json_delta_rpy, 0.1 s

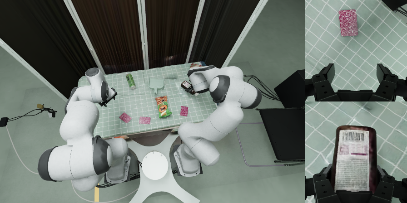R 522 -356 61, 36 33 -87, 65 -76 -1, 58. L 356 266 233, -1 0 -100, -69 73 0, 64. Camera -164 -11 1188, 46 -2 -89, -8 -100 -2

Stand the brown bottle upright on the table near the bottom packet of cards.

{"right": {"position": {"x": -0.1, "y": 0.3, "z": 0.2}, "grip": 0.21}}
